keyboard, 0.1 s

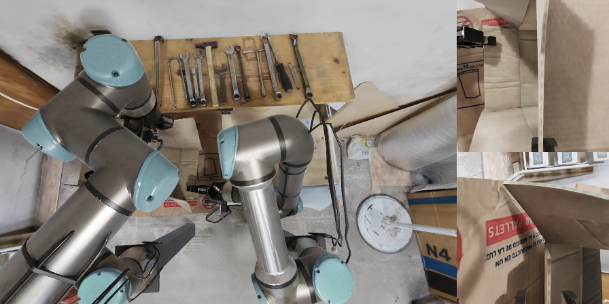R -153 939 56, -85 51 10, -51 -86 2, 32. L -209 583 204, -14 99 1, -98 -14 12, 4. Camera 1024, 0 97 22, 100 0 0

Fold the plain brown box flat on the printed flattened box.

R> a1 x32 L> x4
